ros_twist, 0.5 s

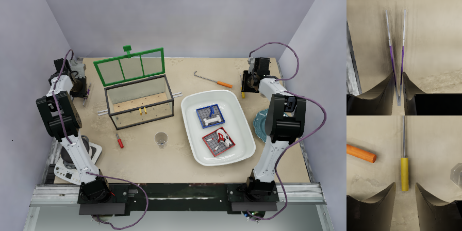R 494 -349 58, 62 -3 -78, -6 -100 -1, 31. L 474 461 33, 47 -2 -88, 0 -100 2, 13. Camera -150 22 976, 47 0 -88, -1 -100 0

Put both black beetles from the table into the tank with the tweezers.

right_twist: {linear: {x: -0.001, y: 0.001, z: 0.000}, angular: {x: 0.00, y: -0.01, z: 0.00}}
right_gripper: {position: 0.032}
left_twist: {linear: {x: 0.011, y: -0.001, z: 0.011}, angular: {x: -0.01, y: -0.04, z: -0.01}}
left_gripper: {position: 0.012}
